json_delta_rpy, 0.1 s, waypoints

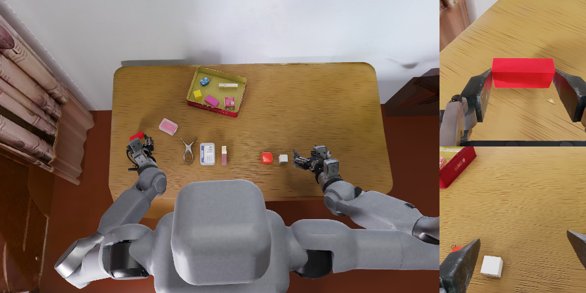R 376 -333 153, 75 15 -65, 20 -98 0, 87. L 470 343 48, 76 36 -55, 48 -88 8, 59. Camera -11 1 1405, 31 0 -95, -2 -100 0

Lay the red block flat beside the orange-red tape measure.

{"right": {"position": {"x": 0.0, "y": 0.8, "z": -0.1}, "rotation": {"roll": -0.1, "pitch": 0.0, "yaw": -0.1}, "grip": 1.00}, "left": {"position": {"x": -7.7, "y": -59.2, "z": 42.4}, "rotation": {"roll": -23.8, "pitch": -0.8, "yaw": -3.4}, "grip": 0.45}}
